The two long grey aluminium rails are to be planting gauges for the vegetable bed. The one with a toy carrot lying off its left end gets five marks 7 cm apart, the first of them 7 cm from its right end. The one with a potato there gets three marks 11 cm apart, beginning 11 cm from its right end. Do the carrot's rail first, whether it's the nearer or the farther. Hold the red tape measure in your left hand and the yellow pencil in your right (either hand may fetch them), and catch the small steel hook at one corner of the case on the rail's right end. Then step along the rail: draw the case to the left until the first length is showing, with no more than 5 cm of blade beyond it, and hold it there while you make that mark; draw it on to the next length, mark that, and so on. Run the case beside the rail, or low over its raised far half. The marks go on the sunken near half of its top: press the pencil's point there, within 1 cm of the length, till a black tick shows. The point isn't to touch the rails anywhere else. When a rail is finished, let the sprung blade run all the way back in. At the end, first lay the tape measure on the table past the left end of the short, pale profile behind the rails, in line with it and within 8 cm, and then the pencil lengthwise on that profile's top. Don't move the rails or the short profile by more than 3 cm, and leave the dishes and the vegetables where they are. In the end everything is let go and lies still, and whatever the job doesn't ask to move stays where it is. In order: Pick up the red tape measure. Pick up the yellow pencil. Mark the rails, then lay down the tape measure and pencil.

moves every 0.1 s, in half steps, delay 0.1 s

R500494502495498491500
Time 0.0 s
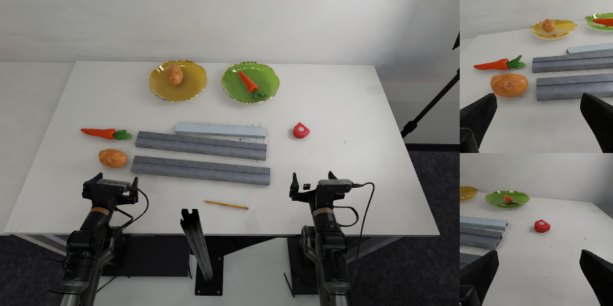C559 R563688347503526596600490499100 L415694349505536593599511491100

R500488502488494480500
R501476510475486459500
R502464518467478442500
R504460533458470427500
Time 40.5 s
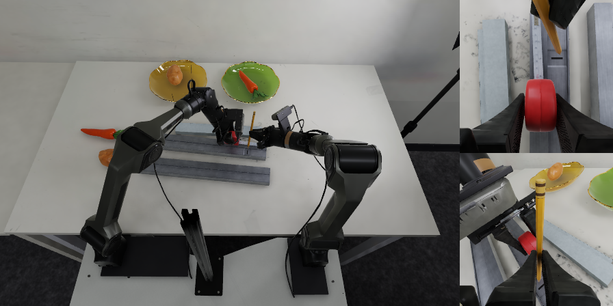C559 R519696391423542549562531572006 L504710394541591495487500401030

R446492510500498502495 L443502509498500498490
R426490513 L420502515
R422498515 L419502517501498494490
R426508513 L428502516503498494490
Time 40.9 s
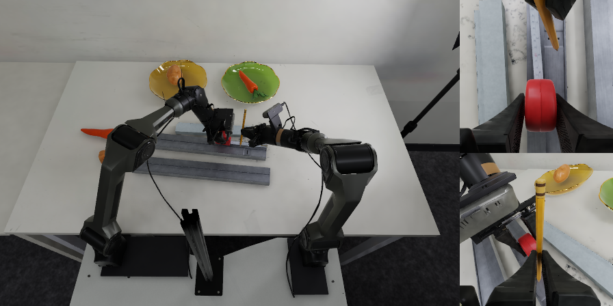C559 R508693392422541547561530574006 L492711395542591493487498401030

R450524512 L456500511
R471534509 L479500510
R489542505 L493500505
R500548502 L499500506
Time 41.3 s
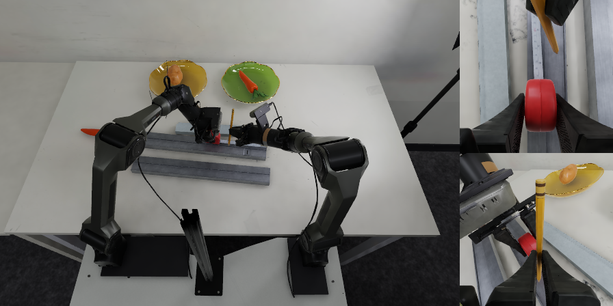C559 R501696394422541548561531573006 L486710396543590493487499401030

R504548498 L501500506
R503548490 L501500506
R503538488 L501500506
R501530488 L501500506
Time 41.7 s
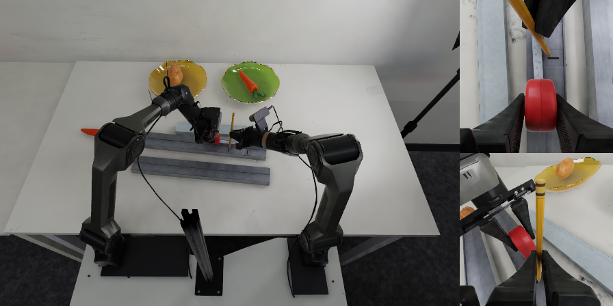C559 R502701394423541549562530573006 L486710396543590493487499401030

R501518492 L501500506
R501508494 L500500504
R501490494
R498472496
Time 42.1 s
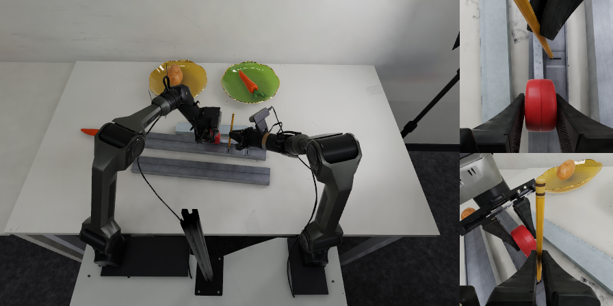C559 R502701394423541549562531572006 L486710396544590494487500401030

R498466498
R498466500
R500482500
R500494498
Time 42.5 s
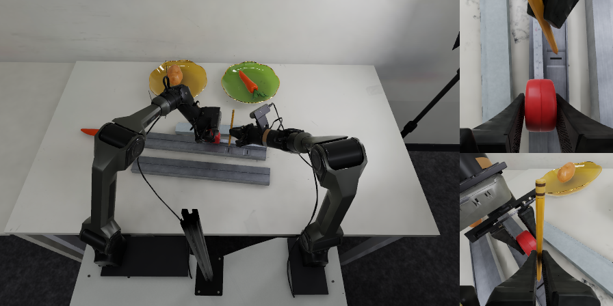C559 R502695394423542548562531572006 L486710396544590494487500401030

hold
hold
hold
R488498503 L488502503
R473496505 L473502505
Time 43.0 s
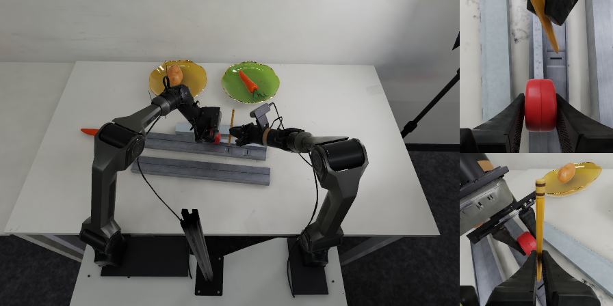C559 R501695393423542548562531572006 L486710396544590494487500401030

R445494508 L443502509
R424492511 L420502513500500498490
R420502513 L418500510
R426516513 L425500507
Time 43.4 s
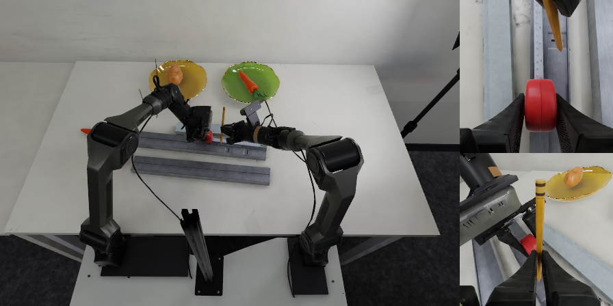C559 R491693395422541548561529574006 L476711398545589495488500401030

R450530510 L451500502
R469536506 L476498499
R488544503 L492496497
R498548504 L498496496
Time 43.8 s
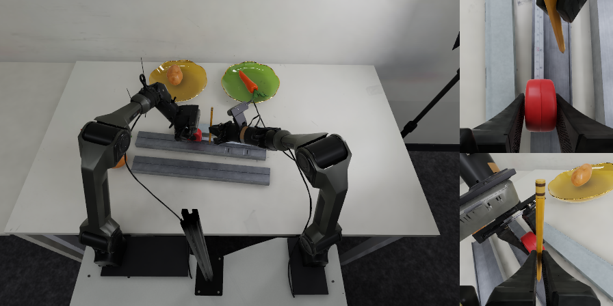C559 R484696396423542548562531573006 L469711399545589495488501401030

R504548500 L500496496
R505546493 L500496496
R505538491 L500496496
R503532490 L500498496
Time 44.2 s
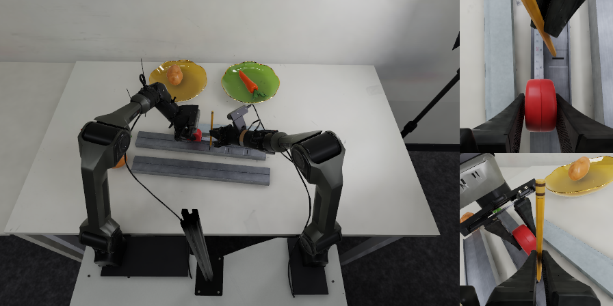C559 R484701396423541549562530573006 L469711399545589495488500401030

R503520494
R503510494
R500492496
R500474498
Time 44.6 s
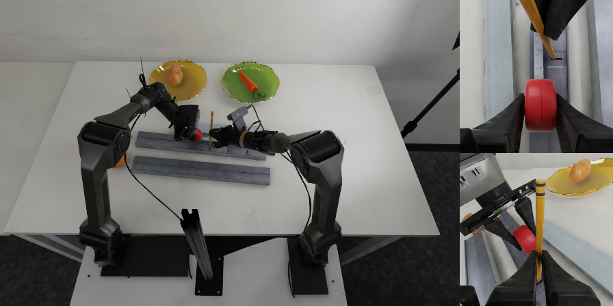C559 R484701395423541548562531572006 L469711399545589494487500401030

R500466498
R498464500
R498478500
R500492502
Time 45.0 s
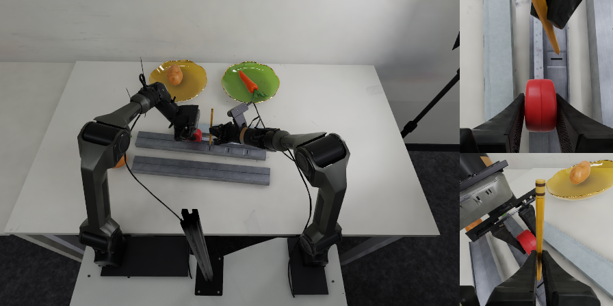C559 R484696395423542548562531572006 L469711399545589494487500401030

hold
hold
hold
R486496502 L486500502
R471492505 L471500505502500498490
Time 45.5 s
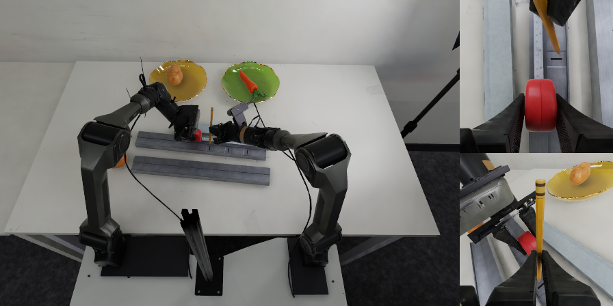C559 R484695396423542548562531572006 L469711399545589494487500401030

R445492508 L443500507506500497490
R422496509500500502495 L420502511508500497490
R420510511 L418502514510500499490
R426520509 L424502515512500499490
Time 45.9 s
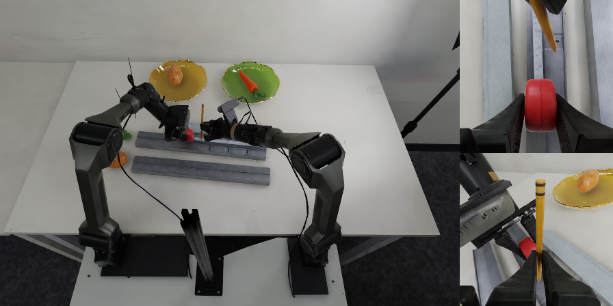C559 R473692397422540548561530573006 L458711399547588496487502401030

R451532508 L452500512510500499490
R471538507 L475500511508500499490
R490548503 L491500509
R500552502 L497500508
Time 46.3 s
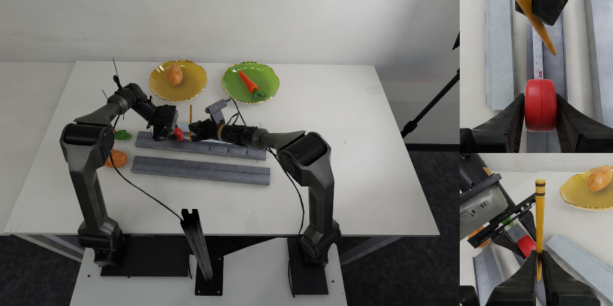C559 R466696398423541548562531573006 L452711399547588498486505401030

R504550498 L497502508
R505548495 L499500510
R505540493 L499500510
R505534493 L499500508
